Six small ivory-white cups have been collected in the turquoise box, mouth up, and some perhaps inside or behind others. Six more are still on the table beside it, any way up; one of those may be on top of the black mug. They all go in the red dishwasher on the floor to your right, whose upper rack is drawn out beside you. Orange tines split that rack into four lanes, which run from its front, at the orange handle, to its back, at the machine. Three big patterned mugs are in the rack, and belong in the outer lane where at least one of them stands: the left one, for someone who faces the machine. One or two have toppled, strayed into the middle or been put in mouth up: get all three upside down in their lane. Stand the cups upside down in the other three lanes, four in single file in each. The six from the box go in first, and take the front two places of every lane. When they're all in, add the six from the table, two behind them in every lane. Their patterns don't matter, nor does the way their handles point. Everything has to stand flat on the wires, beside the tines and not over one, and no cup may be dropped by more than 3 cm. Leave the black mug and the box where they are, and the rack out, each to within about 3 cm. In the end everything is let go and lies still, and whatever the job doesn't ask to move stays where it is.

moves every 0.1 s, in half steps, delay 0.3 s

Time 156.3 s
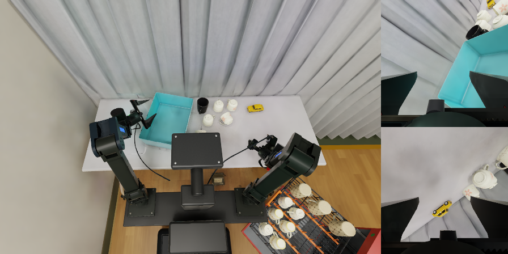C563 R591732345483564575419448526083 L452698384572516568534577446084

R456490558518470491500
R462490548515474492500
R462488548517474493500
R457490556518470491500
R460490548517474493500
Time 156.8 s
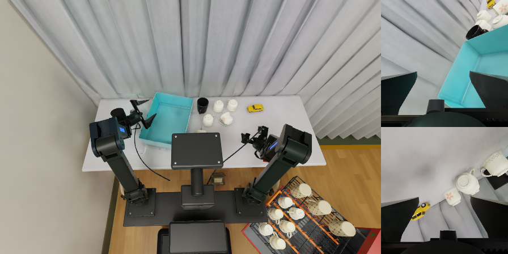C563 R582731359471557577412453501083 L452698384572516568534577446084

R460490546517474493500
R460492546515474492500
R460490544515474492500
R474492524511482496500
R477494519509484497500
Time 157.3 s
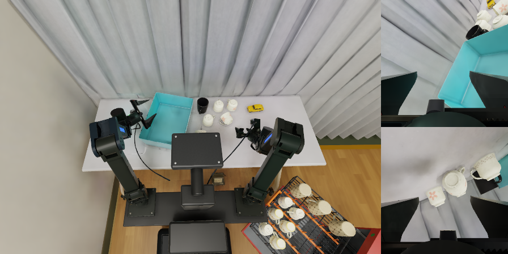C563 R574730372460551576410461479083 L452698384572516568534577446084

R475494518509484497500
R473492518509484497500
R477494515506488499500
R482496511506488499500
R482496509504488499500
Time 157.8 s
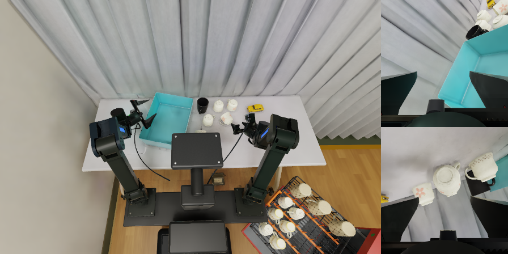C563 R570730377454548575412466468083 L452698384572516568534577446084

R482494509504490499500
R480494509504490501500
R483496507504490501500
R488496502504492501500
R490498498502494500500
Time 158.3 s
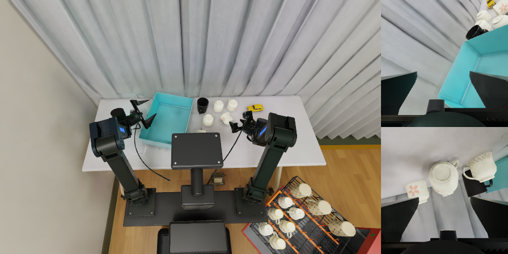C563 R568730380452548574413468463083 L452698384572516568534577446084

R490496496
R490496496
R490496496
R492496499
R492496499
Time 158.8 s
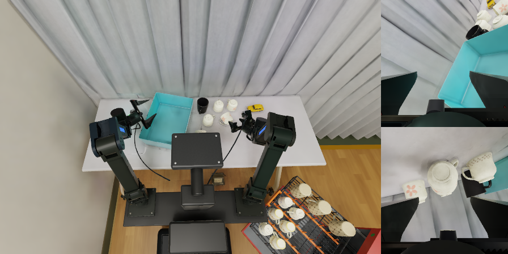C563 R568730381451547573413469462083 L452698384572516568534577446084

R496496499
hold
hold
hold
hold
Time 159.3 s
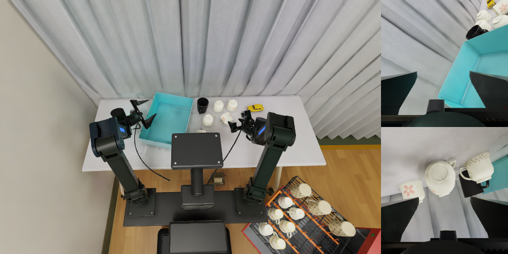C563 R567730381449547572414469460083 L452698384572516568534577446084

hold
R489520516
R477538531
R471550540
R477548545
R486536536
R490526525
R497514516
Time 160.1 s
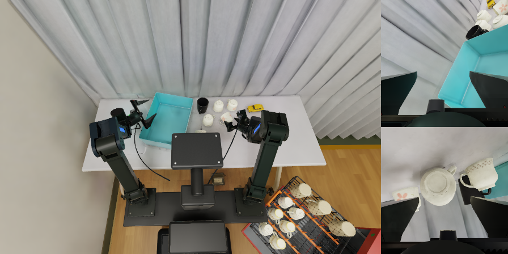C563 R561737387448547571415469458083 L452698384572516568534577446084

R503508509
R505504505500504500460
R506504503500504500460
R504506501500504500460
R504504501500502500460
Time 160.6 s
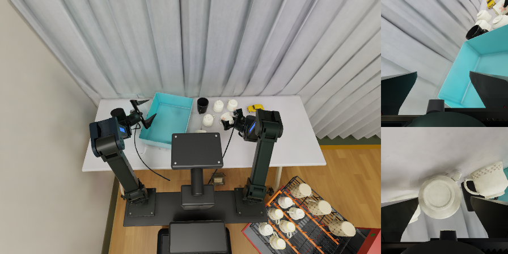C563 R559740390448546572414469458069 L452698384572516568534577446084

R504504501500502500460
R504504501498502500460
R502460500
R502414498
R498424502
